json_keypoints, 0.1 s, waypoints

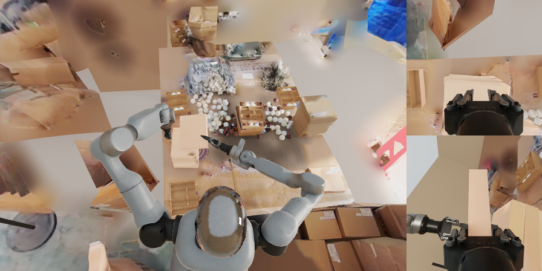R 556 80 274, 45 89 -4, 28 -18 -94, 45. L 554 283 263, 16 3 -99, 98 15 16, 33. Camera -108 40 1422, 51 3 -86, 7 -100 0
{"right": {"points": [502.0, -27.6, 278.4, 546.4, 85.4, 304.9, 564.9, 73.8, 243.5]}, "left": {"points": [534.5, 279.7, 381.9, 579.4, 286.9, 267.7, 527.8, 278.9, 259.2]}}

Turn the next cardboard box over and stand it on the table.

{"right": {"points": [498.5, -30.5, 297.2, 552.2, 77.2, 302.3, 559.5, 72.6, 284.2]}, "left": {"points": [534.4, 280.7, 381.1, 579.8, 287.9, 266.9, 526.6, 279.6, 258.3]}}
